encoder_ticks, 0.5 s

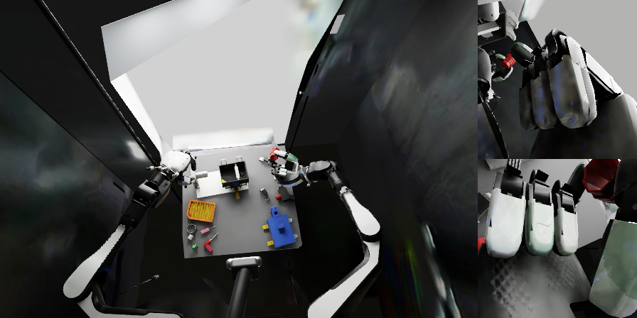R joints -30 -69 106 73 -56 44, 578 -135 142, 95 31 -9, 24 -46 86, 29, tips 47 95 69, 52 43 77, 23 78 2, 36 76 -13, 48 75 -28. L joints 1 -47 61 12 13 34, 491 188 197, -2 -75 -66, 99 -12 11, 22, tips 30 -100 64, 34 -55 69, 9 -85 -1, 27 -83 -16, 40 -82 -29. Camera 74 8 1189, 43 0 -90, -4 -100 -2
1703,1265,3251,2876,1406,2549,29,47,95,69,52,43,77,23,78,2,36,76,-13,48,75,-28,2064,1515,2746,2181,2199,2439,22,30,-100,64,34,-55,69,9,-85,-1,27,-83,-16,40,-82,-29

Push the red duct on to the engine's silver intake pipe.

1784,1257,3260,2717,1423,2453,0,47,95,70,52,43,77,23,78,2,36,76,-13,48,75,-28,2061,1521,2746,2180,2199,2440,28,30,-100,64,34,-56,69,9,-85,-1,27,-83,-16,40,-82,-29
